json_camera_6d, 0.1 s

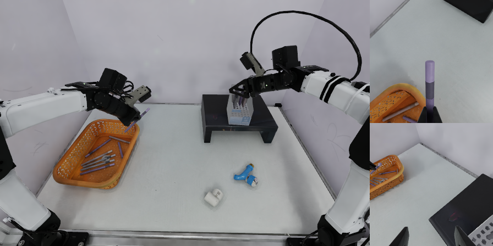R 189 -129 705, -77 4 63, 58 -35 73, 47. L -185 -22 732, 35 24 90, 67 61 -42, 7. Camera 668, 1 -75 -66
{"right": {"position": [0.189, -0.129, 0.705], "rotation": [-0.254, -0.935, -0.245, 0.582, -0.351, 0.734], "gripper": 0.047}, "left": {"position": [-0.185, -0.022, 0.732], "rotation": [0.652, -0.756, -0.054, 0.671, 0.609, -0.423], "gripper": 0.007}}

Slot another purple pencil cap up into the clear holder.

{"right": {"position": [0.125, -0.098, 0.651], "rotation": [-0.182, -0.966, -0.186, 0.552, -0.257, 0.793], "gripper": 0.048}, "left": {"position": [-0.107, -0.050, 0.691], "rotation": [0.440, -0.856, -0.271, 0.753, 0.516, -0.408], "gripper": 0.000}}
